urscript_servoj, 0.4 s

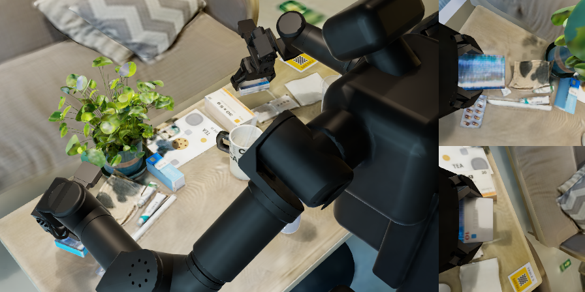R joints -41 -16 14 -59 -77 59 -61, 577 -261 74, 31 -14 -94, -39 -92 0, 92. L joints -19 47 -19 -78 -22 22 -69, 467 425 59, 20 -20 -96, -91 -40 -11, 79. Camera -334 710 1164, 51 -47 -71, -68 -73 0
servoj([-0.7229, -0.2741, 0.2529, -1.0336, -1.3441, 1.0261, -1.0692]) # right
rq_move(35) # right
servoj([-0.3336, 0.8177, -0.3278, -1.3541, -0.3809, 0.3798, -1.2028]) # left
rq_move(67) # left

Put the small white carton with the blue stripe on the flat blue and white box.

servoj([-0.7238, -0.2809, 0.3217, -1.1349, -1.4569, 1.1109, -1.1386]) # right
rq_move(49) # right
servoj([-0.1537, 0.8862, -0.2822, -1.5996, -0.3623, 0.4030, -1.2069]) # left
rq_move(81) # left
